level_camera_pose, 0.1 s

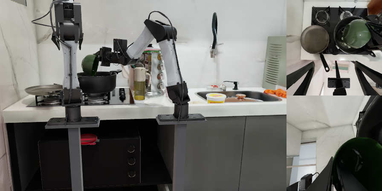R -269 68 1343, -83 -5 55, -11 99 -8, 8. L -368 20 1210, -7 88 46, 99 0 15, 98. Camera 323, 0 21 98, 100 0 0
R433517586417495555489599492008 L408505553493588546599500515098

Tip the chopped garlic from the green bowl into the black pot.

R440502579413505548508600505000 L408505552
